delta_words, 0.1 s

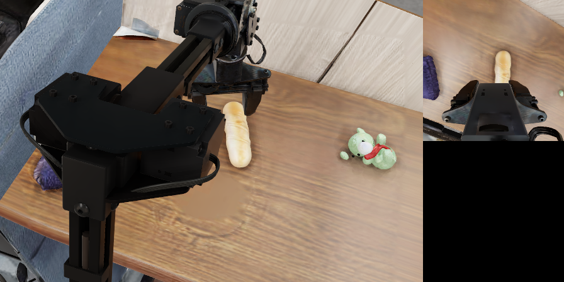R 17 515 410, -2 100 1, 99 2 10, 47. Camera 589, 0 82 57, 100 0 0

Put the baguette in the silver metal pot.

R right 8 down 9 near 2 tipright 1 open 1
